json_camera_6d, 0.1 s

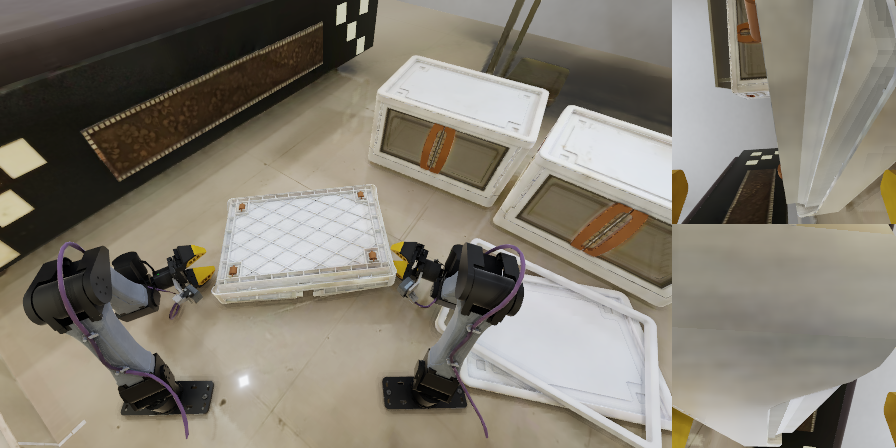R 166 96 857, -91 -33 26, -5 -53 -84, 93. L -371 107 842, 85 -37 37, -9 60 79, 93. Camera 831, 3 -62 -79
{"right": {"position": [0.166, 0.096, 0.857], "rotation": [-0.416, 0.781, -0.466, -0.052, -0.533, -0.845], "gripper": 0.093}, "left": {"position": [-0.371, 0.107, 0.842], "rotation": [0.513, 0.711, -0.480, -0.089, 0.601, 0.795], "gripper": 0.093}}

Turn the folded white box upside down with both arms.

{"right": {"position": [0.166, 0.114, 0.878], "rotation": [-0.424, 0.607, -0.673, 0.050, -0.726, -0.686], "gripper": 0.093}, "left": {"position": [-0.377, 0.108, 0.842], "rotation": [0.544, 0.669, -0.507, -0.069, 0.637, 0.768], "gripper": 0.093}}
